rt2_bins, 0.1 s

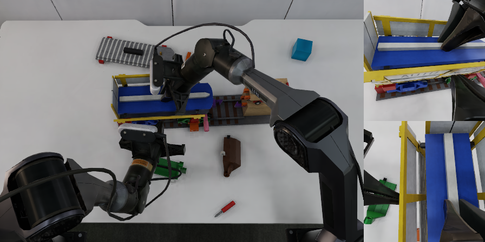R 380 48 137, 0 50 -87, 100 3 1, 14. L 293 61 128, 88 -24 -40, -18 -97 18, 0. Camera 11 5 845, 38 0 -92, -2 -100 -1

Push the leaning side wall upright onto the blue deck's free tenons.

0 128 128 128 128 128 128 255 128 128 128 128 128 128 255
